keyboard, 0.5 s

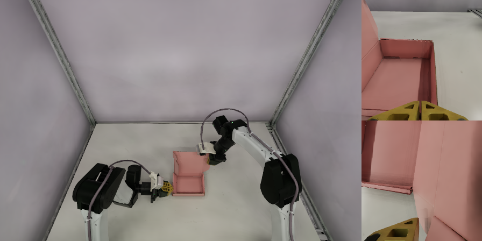R 136 744 469, -41 91 -5, -14 -1 99, 10. L -38 809 360, 98 17 5, 5 -1 -100, 0. Camera 861, 0 71 70, 100 -1 0

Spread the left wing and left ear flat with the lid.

R> s1 x1
